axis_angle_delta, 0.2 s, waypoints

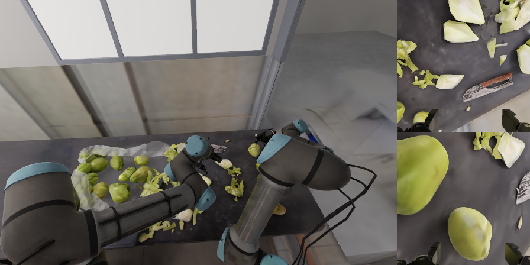R 666 -503 82, 31 40 -86, 48 72 51, 87. L 511 -146 243, 50 -26 -83, 63 77 13, 87. Camera -44 -50 974, 70 -5 -71, -8 -100 -1

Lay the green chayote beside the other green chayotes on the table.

right position: 0.0 0.0 0.1; rotation: -0.66 -0.75 0.05 0.2; gripper: 8.8
left position: 0.0 0.0 0.0; gripper: 8.8
